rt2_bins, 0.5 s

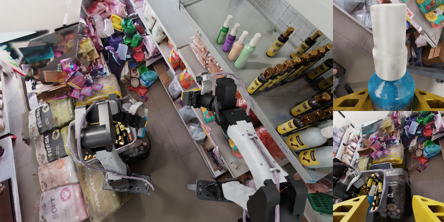R 369 -24 -83, 55 67 -49, 52 -74 -43, 45. L 299 184 -316, 12 -66 -74, -40 -71 58, 35. Camera 17 46 524, 39 2 -92, 9 -100 2

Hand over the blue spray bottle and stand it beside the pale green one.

0 122 146 103 142 138 159 136 130 102 151 108 106 96 255
